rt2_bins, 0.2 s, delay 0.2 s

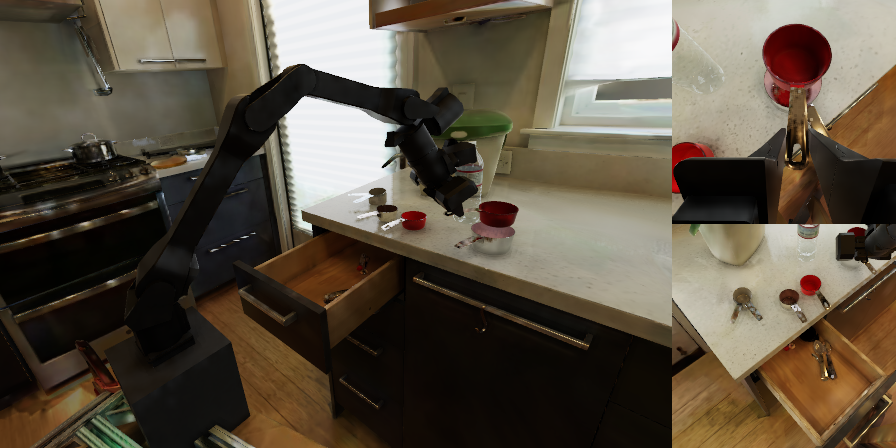R 520 -207 98, 41 -34 -85, -64 -77 0, 17. Camera -79 -473 351, 64 66 -40, 69 -72 -7

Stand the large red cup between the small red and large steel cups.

0 124 140 129 127 129 149 255
